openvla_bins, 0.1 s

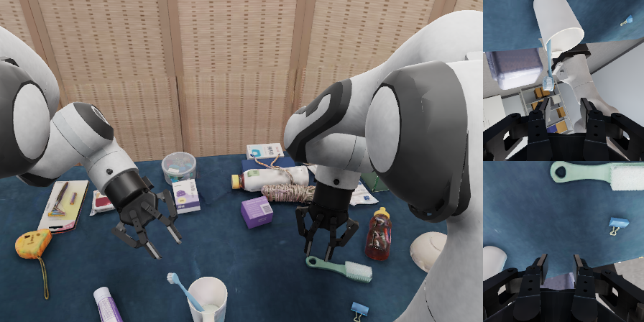R 166 192 851, -18 95 25, 95 23 -21, 32. L -148 159 763, 62 75 -24, 78 -60 17, 38. Camera 850, 1 -75 -66

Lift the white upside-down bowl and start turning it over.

139 127 132 128 128 128 95 128 128 128 128 128 128 113
